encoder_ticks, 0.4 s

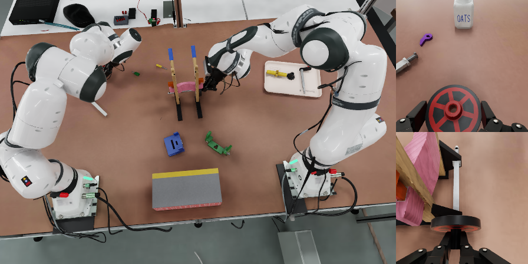R joints 19 30 21 -122 56 161 -109, 455 -97 44, -1 53 -85, 100 6 2, 17. L joints -53 49 35 -99 21 126 -122, 621 450 50, 9 70 -71, 99 -12 0, 76. Camera -264 -18 1050, 42 -2 -91, -8 -100 -1
2267,2387,2283,660,2690,3877,806,17,1448,2602,2447,917,2289,3476,657,76

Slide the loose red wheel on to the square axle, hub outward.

2267,2387,2283,660,2690,3877,806,0,1448,2593,2447,909,2291,3477,659,36
